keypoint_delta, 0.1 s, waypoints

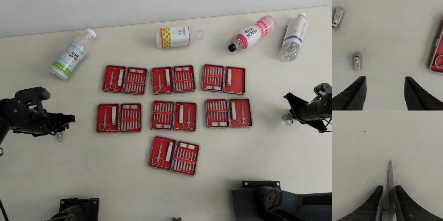R 471 689 156, 16 98 13, 62 0 -78, 14. L -349 594 95, -1 100 5, 98 0 20, 42. Camera 702, -1 97 24, 100 1 0

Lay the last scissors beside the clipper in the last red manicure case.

R501500501506500489491500507 L500500500505500501496500499
